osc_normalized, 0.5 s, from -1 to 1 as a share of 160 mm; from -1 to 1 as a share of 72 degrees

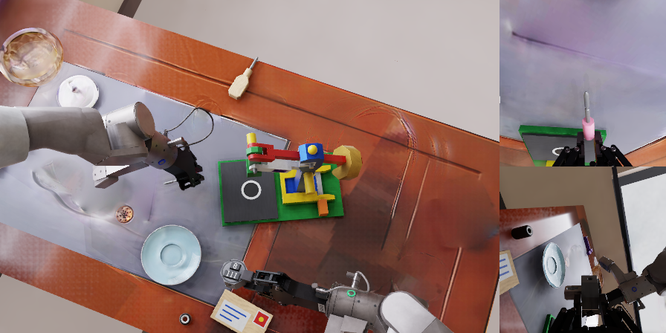R 248 1 142, -6 97 -22, 24 23 94, 22. L 419 175 38, 16 -33 -93, 85 53 -4, 12. Camera 149 -37 1093, 29 11 -95, 35 -94 0

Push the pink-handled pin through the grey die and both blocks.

[0.000, 0.000, 0.000, 0.000, 0.000, 0.000, 0.80, -0.226, -0.416, 0.243, -0.285, 0.301, 0.371, 1.00]
